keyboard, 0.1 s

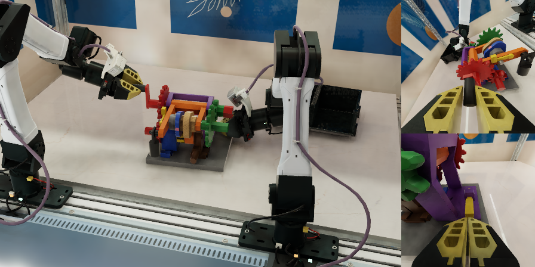R 55 720 1213, -93 32 18, 20 3 98, 0. L -161 595 1199, 94 33 -5, -19 42 -89, 17. Camera 756, 0 52 85, 100 0 0

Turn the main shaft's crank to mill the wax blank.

L> a3 f8 s7 q1 j1 x17
